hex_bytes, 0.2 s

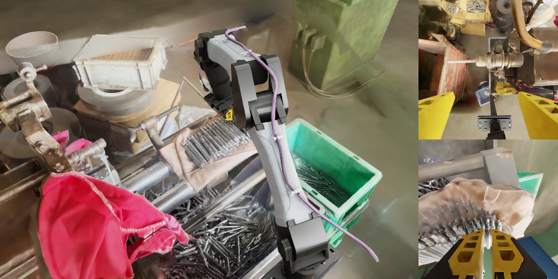R 62 670 726, 30 96 -1, 83 -26 49, 8. L -511 410 78, -28 89 37, 78 -1 63, 93. Camera 706, 0 73 68, 100 1 0

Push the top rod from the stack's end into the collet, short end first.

7EA59A61291B8C8B04FFF800800800800800800000
